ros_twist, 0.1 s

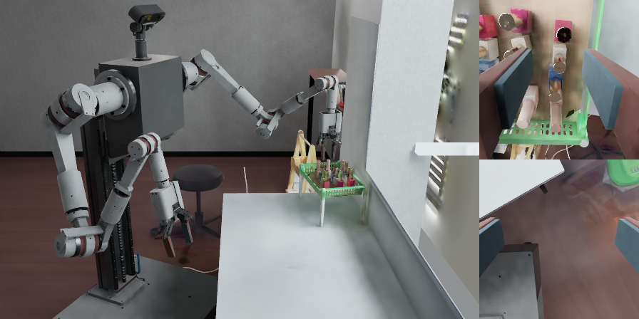R 448 -418 246, 24 -1 -97, -4 -100 0, 78. L 629 461 266, 0 0 -100, -80 -60 0, 37. Base. Camera 1091 -1414 943, -40 85 -34, 91 42 0

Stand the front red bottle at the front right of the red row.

right_twist: {linear: {x: 0.000, y: 0.000, z: 0.000}, angular: {x: 0.00, y: 0.00, z: 0.00}}
right_gripper: {position: 0.078}
left_twist: {linear: {x: 0.014, y: -0.085, z: -0.106}, angular: {x: 0.00, y: 0.00, z: 0.00}}
left_gripper: {position: 0.038}
cmd_vel: {linear: {x: 0.000, y: 0.000}, angular: {z: 0.00}}
